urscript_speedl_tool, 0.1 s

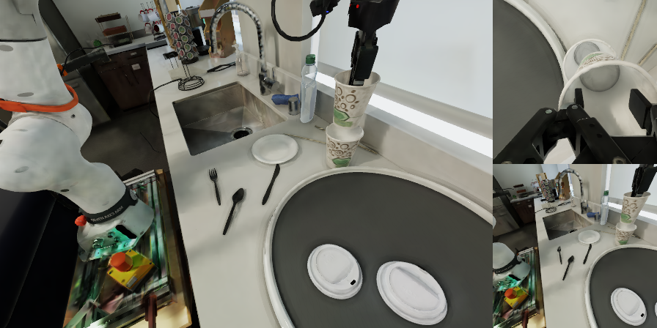R 209 208 438, -2 100 -1, 31 2 95, 50. Camera 435, -10 67 73, 99 15 0

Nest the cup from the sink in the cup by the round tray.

speedl(in_tool([0.000, -0.005, 0.012, 0.05, 0.00, 0.00]), a=5)
rq_move(110)
